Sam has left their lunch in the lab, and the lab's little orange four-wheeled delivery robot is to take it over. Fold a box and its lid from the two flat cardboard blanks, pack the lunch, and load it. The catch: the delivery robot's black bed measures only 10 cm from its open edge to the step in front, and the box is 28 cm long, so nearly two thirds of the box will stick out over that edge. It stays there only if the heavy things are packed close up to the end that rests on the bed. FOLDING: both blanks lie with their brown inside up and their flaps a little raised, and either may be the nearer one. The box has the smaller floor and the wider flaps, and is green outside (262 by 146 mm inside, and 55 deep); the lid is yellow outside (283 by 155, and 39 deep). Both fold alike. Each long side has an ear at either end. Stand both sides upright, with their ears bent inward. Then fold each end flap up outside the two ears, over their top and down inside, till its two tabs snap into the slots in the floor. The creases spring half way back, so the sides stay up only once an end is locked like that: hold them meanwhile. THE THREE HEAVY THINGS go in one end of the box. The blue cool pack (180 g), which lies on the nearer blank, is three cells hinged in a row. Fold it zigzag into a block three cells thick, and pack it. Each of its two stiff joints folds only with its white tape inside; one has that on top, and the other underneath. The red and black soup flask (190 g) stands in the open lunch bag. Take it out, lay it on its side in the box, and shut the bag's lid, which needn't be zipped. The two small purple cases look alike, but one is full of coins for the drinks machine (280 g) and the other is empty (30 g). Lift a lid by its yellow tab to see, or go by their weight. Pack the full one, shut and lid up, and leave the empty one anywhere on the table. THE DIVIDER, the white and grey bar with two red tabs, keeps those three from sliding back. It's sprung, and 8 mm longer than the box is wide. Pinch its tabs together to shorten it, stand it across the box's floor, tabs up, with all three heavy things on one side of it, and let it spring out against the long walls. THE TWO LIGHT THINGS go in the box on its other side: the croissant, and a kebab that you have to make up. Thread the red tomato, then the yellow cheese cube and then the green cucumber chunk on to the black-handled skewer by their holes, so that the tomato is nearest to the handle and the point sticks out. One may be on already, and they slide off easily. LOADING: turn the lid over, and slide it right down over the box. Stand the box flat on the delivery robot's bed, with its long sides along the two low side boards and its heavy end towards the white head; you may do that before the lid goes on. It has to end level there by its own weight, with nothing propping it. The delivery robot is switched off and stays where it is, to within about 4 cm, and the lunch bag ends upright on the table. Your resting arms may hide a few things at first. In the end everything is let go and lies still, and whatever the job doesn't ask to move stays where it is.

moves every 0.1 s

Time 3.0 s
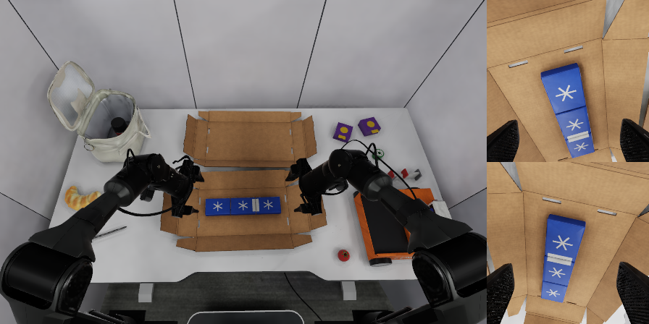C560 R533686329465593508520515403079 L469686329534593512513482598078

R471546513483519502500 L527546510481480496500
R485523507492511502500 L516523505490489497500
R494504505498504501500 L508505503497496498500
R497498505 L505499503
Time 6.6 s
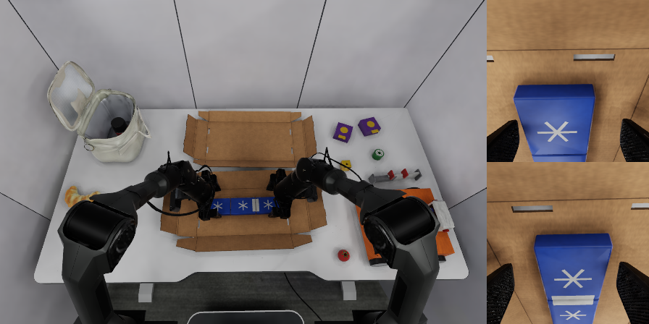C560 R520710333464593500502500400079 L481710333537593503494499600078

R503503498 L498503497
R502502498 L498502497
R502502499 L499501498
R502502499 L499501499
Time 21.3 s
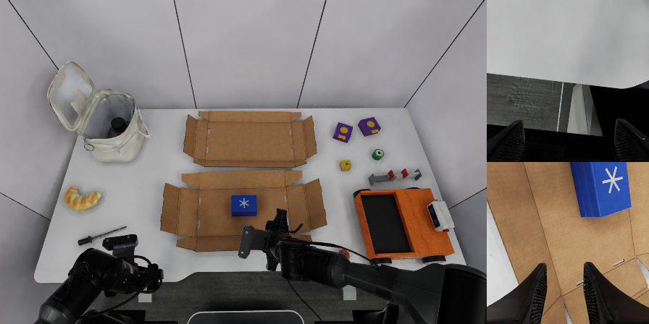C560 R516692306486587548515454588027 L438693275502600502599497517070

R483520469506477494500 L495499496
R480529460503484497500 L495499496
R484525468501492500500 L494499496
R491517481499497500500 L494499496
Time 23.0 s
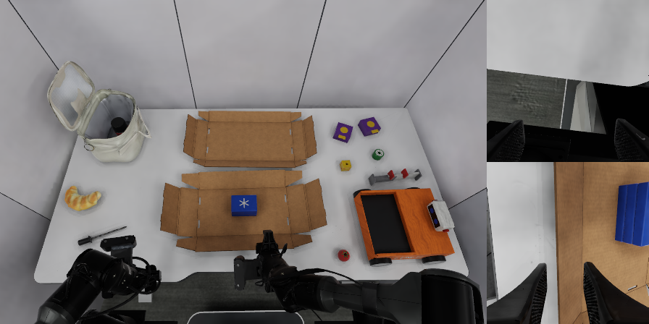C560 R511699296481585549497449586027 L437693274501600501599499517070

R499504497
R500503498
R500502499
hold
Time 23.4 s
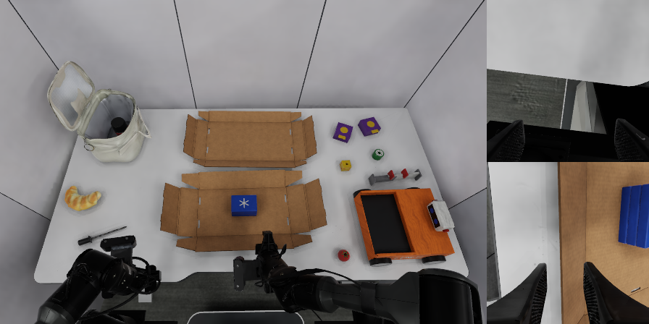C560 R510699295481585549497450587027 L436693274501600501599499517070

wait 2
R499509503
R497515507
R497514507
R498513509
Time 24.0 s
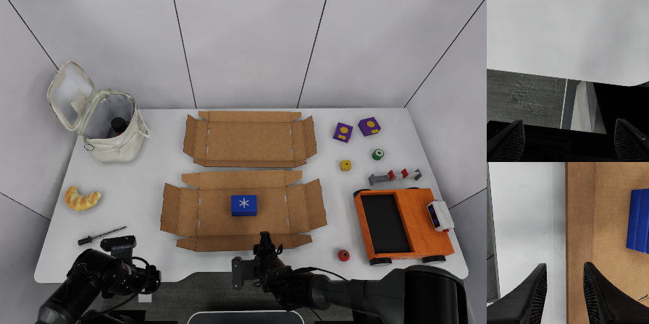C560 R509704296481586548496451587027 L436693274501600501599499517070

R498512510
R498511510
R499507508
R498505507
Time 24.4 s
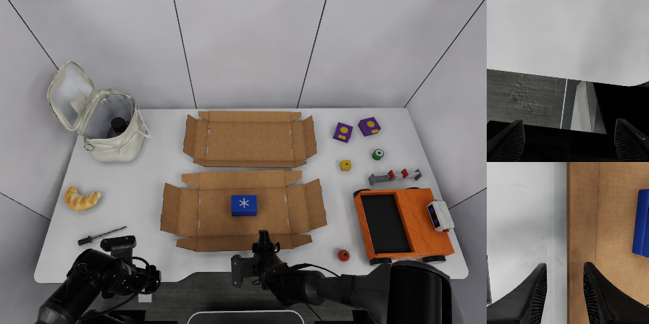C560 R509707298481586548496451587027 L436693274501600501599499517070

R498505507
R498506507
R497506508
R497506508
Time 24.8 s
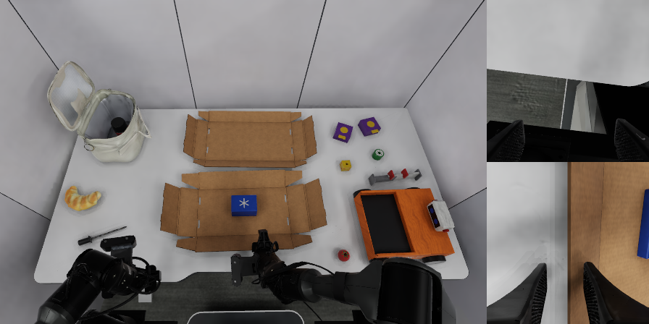C560 R509710299481586548496451587027 L436693274501600501599499517070

R497503507
R497500506
R497499505
R498499504
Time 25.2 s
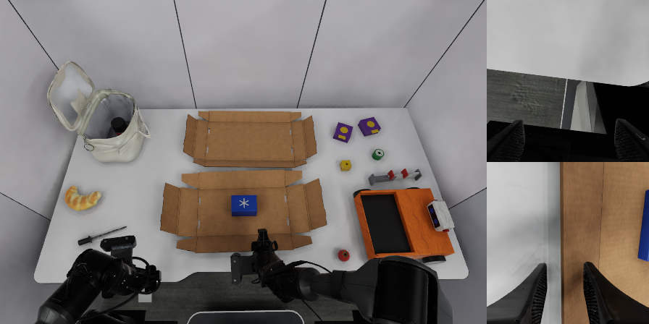C560 R508711300481586548496451587027 L436693274501600501599499517070

R498499504
R498499504
R498499504
R498499504
R498499504
R498499503
R499499502
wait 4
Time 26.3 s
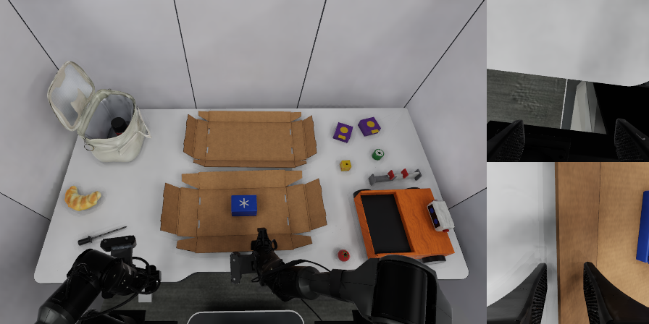C560 R508711300481586548496451587027 L436693274501600501599499517070

R500499501500500500473 L500500500500500500529
R499499501500500500473 L501500500500500500529
R497499499498499500485 L500500500500500500516
R497501496496498499487
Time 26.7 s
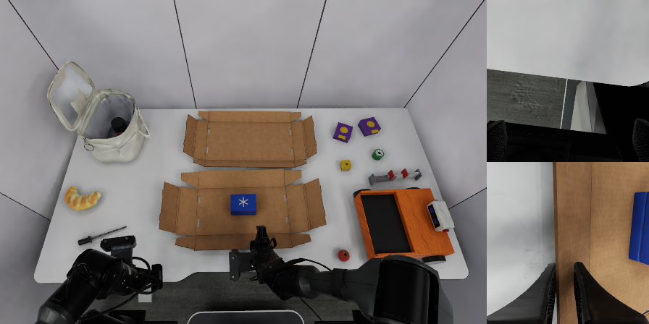C560 R507709302480585549497449586012 L436693274501600501599499517098

R494500493491497499489
R490499490488496499489
R485498486484494499490
R481498482482493500491
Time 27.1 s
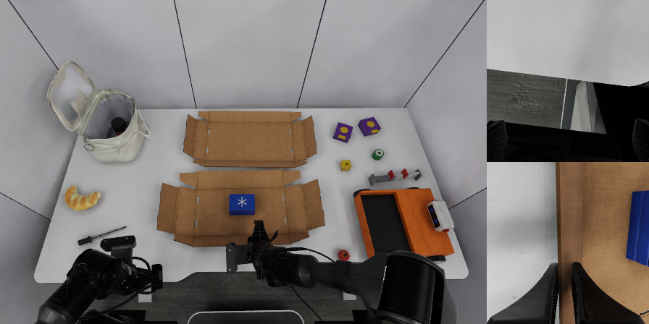C560 R506707303482589542497456590009 L436693274501600501599499517098

R478499476481491500492
R478501473480491499493
R480505469480491498500
R484509467480492496500
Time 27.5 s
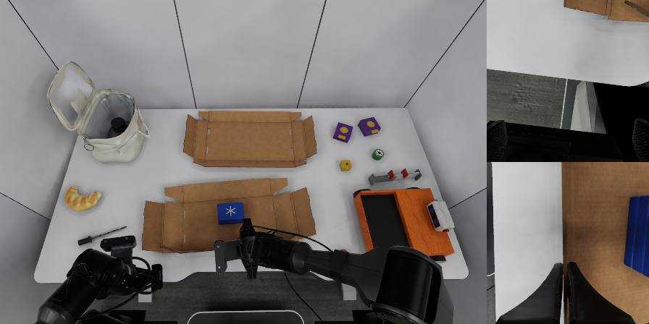C560 R498704298478595522490476596002 L436693274501600501599499517098

R487510467481494496500
R490512467481494495500
R500517471485496494498
R508521474489498493499
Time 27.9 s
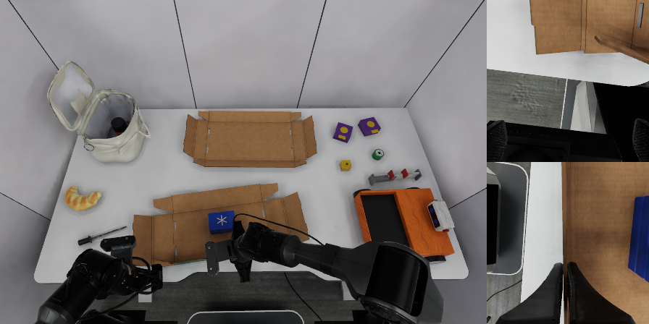C560 R493704294478597509485488598002 L436693274501600501599499517098

R514524477492499493498
R514524477492499493498
R516526477492499492498
R517527476492499492498
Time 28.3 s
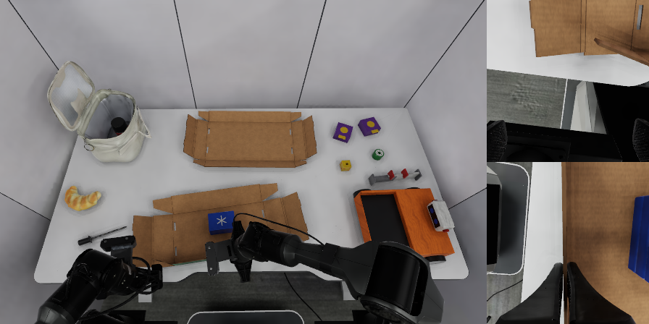C560 R493704294478597508484488598002 L436693274501600501599499517098

R518529475492499492498
R520531475492499491498
R522533474492499490498
R522534474491499490498
R522534474491499490498
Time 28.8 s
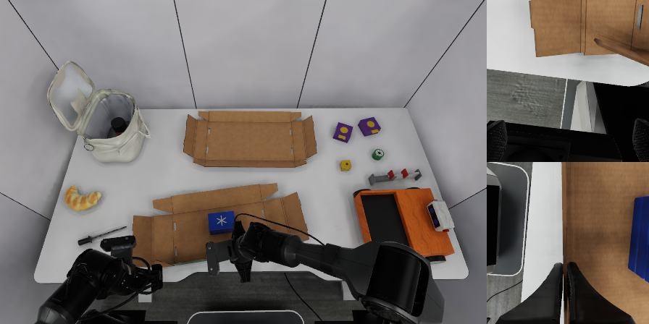C560 R493704294478597508484488598002 L436693274501600501599499517098

R522533474491499490498
R522533474491499490498
R522533474491499489498
R522533474491499489498
R522533474491499489498
R522533474491499489498
R522533474491499489498
R522533474491499489498 L499513509500501500500
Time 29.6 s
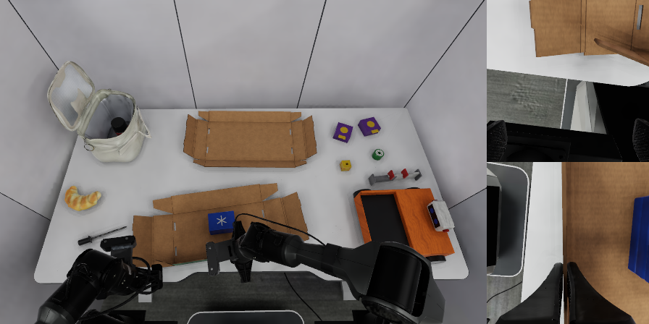C560 R493704293477597508484488598002 L436693274501600501599499517098

R522533474491499489498 L498526517
R522533474491499489498 L498530528
R522533474491499489498 L498529534502502500500
R522533474491499489498 L498517538
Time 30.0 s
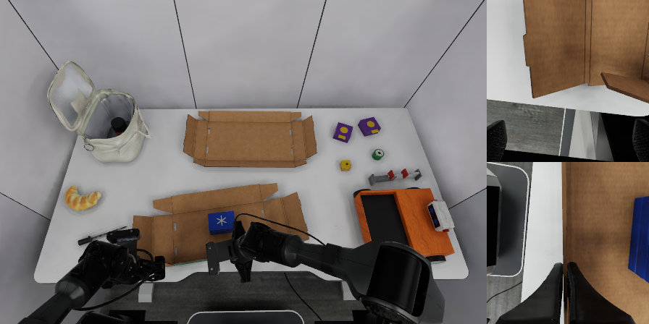C560 R493704293477597508484488598002 L435702281500600501599500516098

R522533474491499489498 L497507539
R522533474491499489498 L498496536502501495500
R522533474491499489498 L499490532502501490500
R522533474491499489498 L504487533502501483500
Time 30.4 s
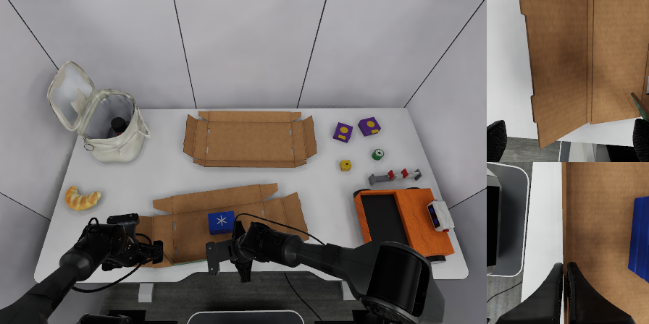C560 R493704293477597508484488598002 L433702291505600501599495515098

R522533474491499489498 L510486534501501478500
R522533474491499489498 L519491542500501482500
R522533474491499489498 L527496548500501487500
R522533474491499489498 L527500555499500493500
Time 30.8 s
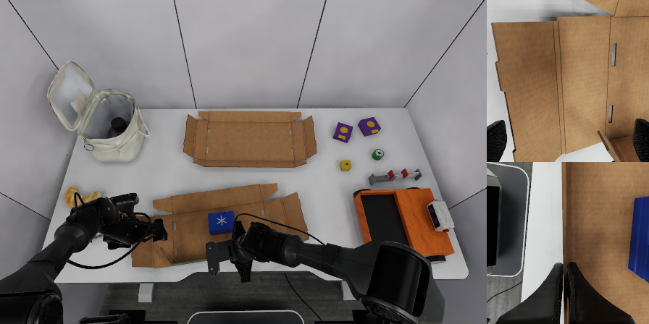C560 R493704293477597508484488598002 L437700305521598502597479513098

R522533474491499489498 L524500559498501496500
R522533474491499489498 L515498569497502499500
R522533473491499489498 L507496577496503502500
R522533473491499489498 L514494567495502509500
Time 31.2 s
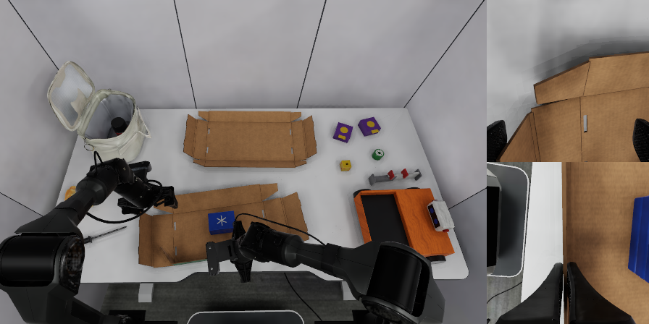C560 R493704294477597508485488598002 L441699328521598500597479512098

R522533474491499489498 L524494552494502515500
R522533474491499489498 L536494539498501518500
R522533474491499489498 L540495533502500519500
R522533473491499489499 L527510524500501513500
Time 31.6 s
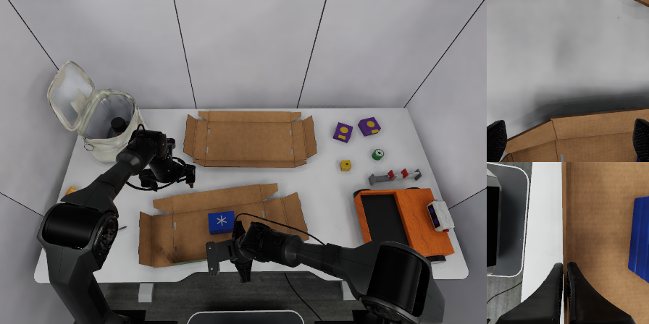C560 R493704294477597508485488598002 L451697343503600499600497509098

R522533473491499489498 L513525516496502507500
R522533474491499489498 L503534507492503503500
R522533474491499489498 L500535502491502502500
R522533474491499489498 L501529498492503501500
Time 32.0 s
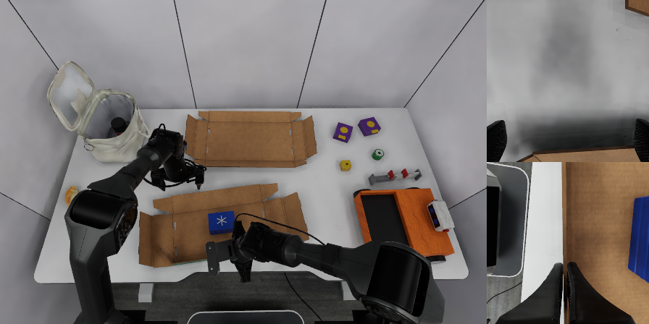C560 R493704294477597508485488598002 L453706345499600492600502507098

R522533474491499489498 L502523495493502500500
R522533473491499489498 L503514491494503500500
R522533473491499489498 L503508488494503500500
R522533474491499489498 L504504483494503500500
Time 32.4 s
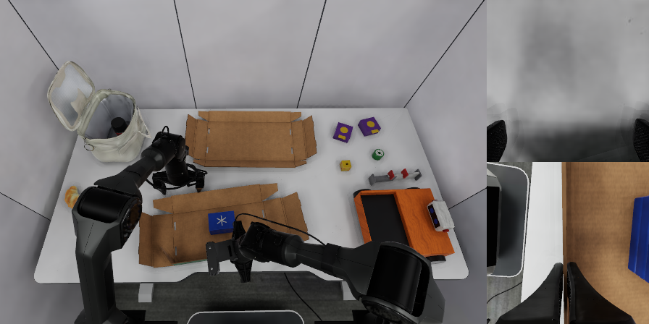C560 R493704294477597508485488598002 L452712343497599487600503504098

R522533474491499489498 L504503479494503500500
R522533474491499489498 L505502474493504500500
R522534473491499489498 L506502468491505500500
R522533474491499489498 L507501463489505501500
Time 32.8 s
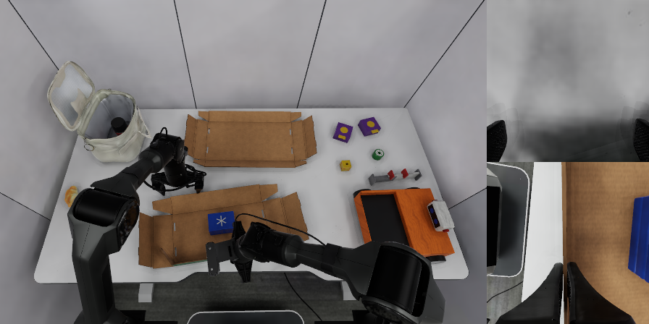C560 R493704293477597508484488598002 L452710342498599489600503504098

R523533474491500489498 L508502460486506502500
R522533474491500489499 L509501458488503501500
R522533474491500489498 L509501454489500501500
R522533474492499489498 L508500453491494500500
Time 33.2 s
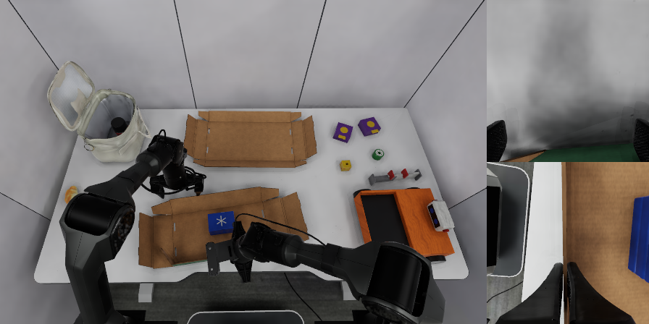C560 R493704293477597508484488598002 L453707336498599487600503505098

R522533474491499489498 L508501456492489499500
R522533474491499489498 L506497467496481499500
R522533474492499489498 L505491481501476498500
R522533474491500489498 L504490486503473498500
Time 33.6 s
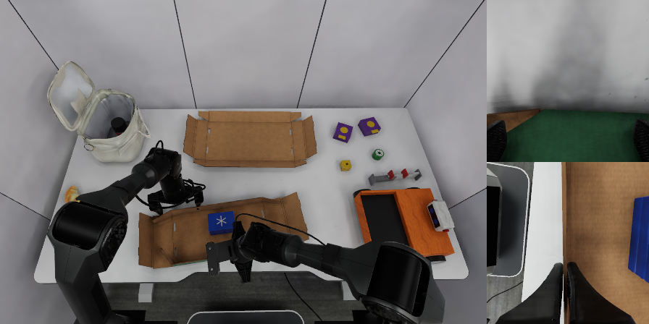C560 R493704293477597508484488598002 L453706326500599484597503524098

R522533474491500489498 L503491487503472498500
R523533474491499489498 L502493489502475498500
R522533474491499489498 L501495491501478498500
R522533474491499489498 L502497493500484498500
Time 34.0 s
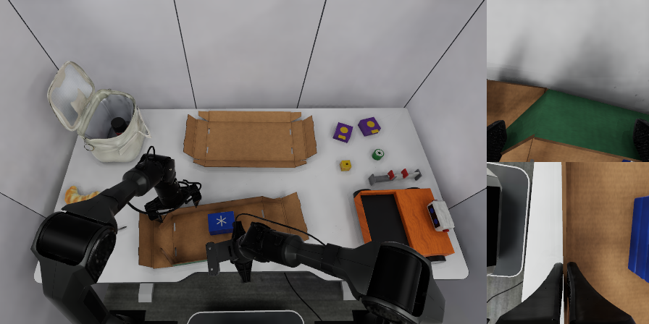C560 R493704293477597508484488598002 L453704324504599488589502545098

R523533474491500489498 L502498495500489499500
R523533474491500489498 L503499496500493499500
R522533474491500489498 L503499497500496499500
R522533474491500489498 L503500498499497499500
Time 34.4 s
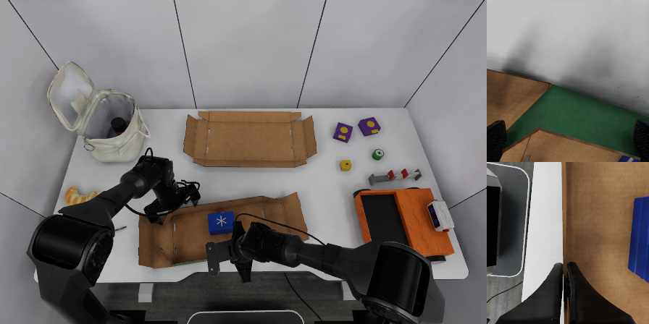C560 R493704293477597508484488598002 L453704323505599489585501552098

R522533474491499489498 L503500498
R522533474491499489499 L504500498
R523533474491499489498 L504500498
R523533474491500489498 L504500498
R522533474491500489498 L503500498
R522533474491500489498 L503500498
R522533474491500489498 L503500498
R522533474491499489498 L503500498
R522533474491499489498 L503500498
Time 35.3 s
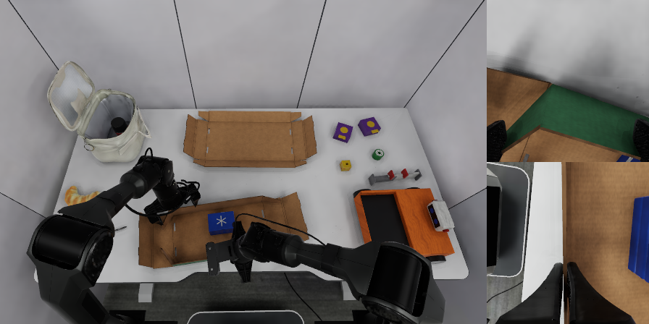C560 R493704293477597508484488598002 L453704323506599489585501553098

R523533474491499489498 L502500499
R523533474491500489498
R522533474491500489498
R522533474491500489498
R523533474491500489498 L501499506500516500500
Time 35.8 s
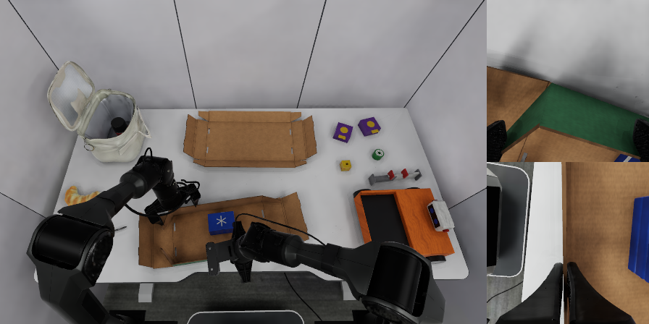C560 R493704293477597508484488598002 L453704323506599489584501554098

R523533474491499489498 L501499514500532500500
R522533474491499489498 L500499519501545500500
R522533474491499489498 L498500521501550500500
R522533474491500489498 L489503514501540497500
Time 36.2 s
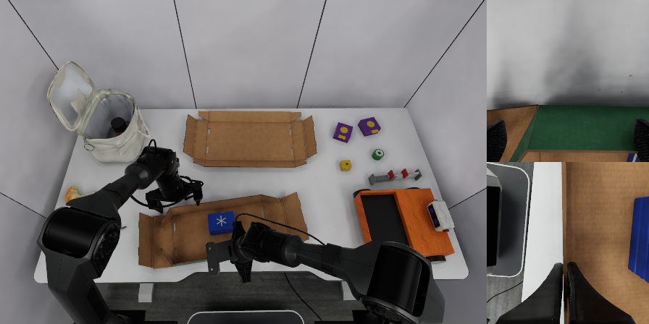C560 R493704293477597508484488598002 L454703329504599488599498516098

R523533474491500489498 L480506508500530493500
R523533474491500489498 L471509501500517488500
R523533474491500489498 L467511497499510484500
R522533474491499489498 L469512493499504483500
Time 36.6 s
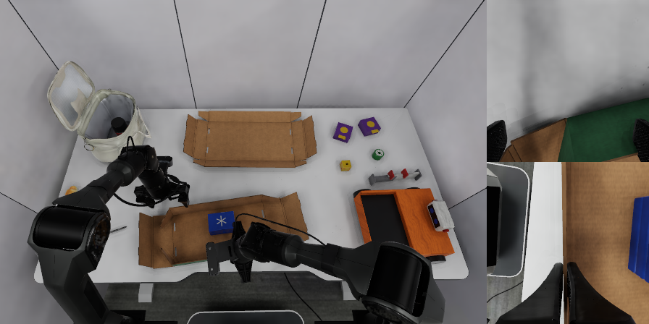C560 R493704293477597508484488598002 L445705330515598487599484498098

R522533474491499489498 L472510493500501483500
R523533474491499489498 L478508491501492487500
R522533474491500489498 L483507489501484490500
R522533474491500489498 L490505487501476494500
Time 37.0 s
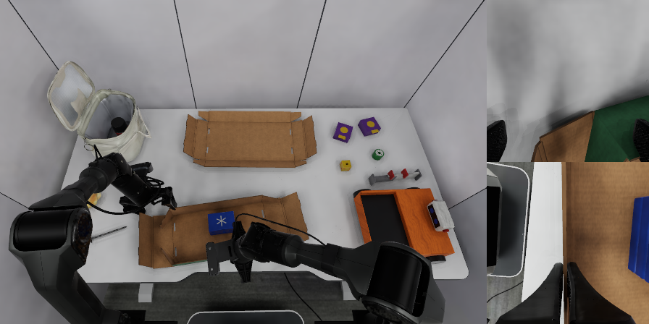C560 R493704293477597508484488598002 L439707327530595488595470508098

R523533474491500489498 L495503487502472497500
R522533474491500489498 L500502490502475498500
R523533474491499489498 L503502492501480499500
R523533474491499489498 L509502496501489499500
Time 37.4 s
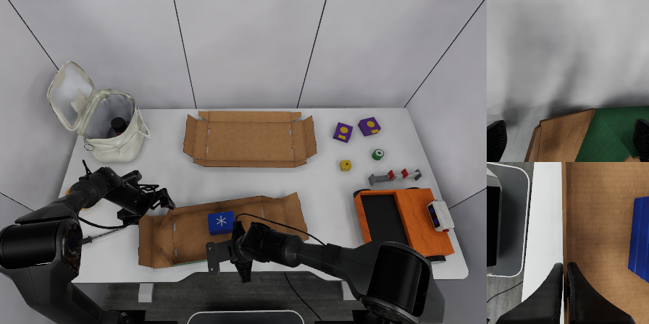C560 R493704293477597508484488598002 L438707323536593500587466536098

R523533474491499489498 L513501500501495500500
R522533474491500489498 L516500501500499502500
R522533474491500489498 L517499500499500504500
R523533474491500489498 L516497500497500508500
